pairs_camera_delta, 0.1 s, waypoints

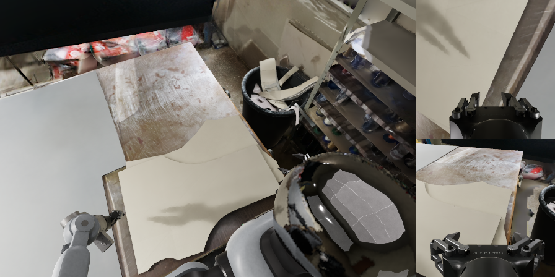R 350 103 1054, -54 -19 82, 75 -55 37, 102. L -378 340 988, 3 20 98, -72 69 -12, 42. Camera 1119, 0 -55 -84

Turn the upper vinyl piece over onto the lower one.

L: position x=+3 y=+0 z=+9 rotation rx=-1.1 ry=-0.5 rz=+7.3 grip=-1
